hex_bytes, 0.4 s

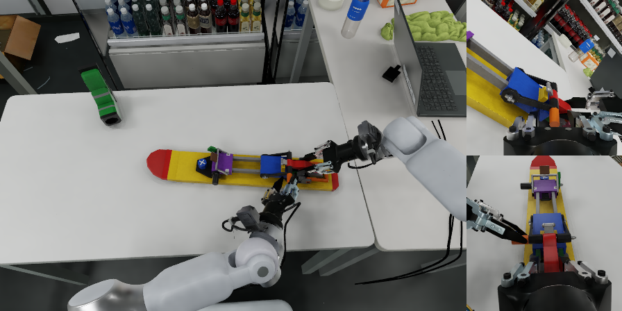R 199 831 403, -73 68 4, 7 2 100, 30. L 158 820 363, 40 36 84, 71 -71 -4, 45. Camera 896, 0 88 47, 100 0 0

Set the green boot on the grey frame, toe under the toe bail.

818800636800800800AEA85D8286228008008007E4
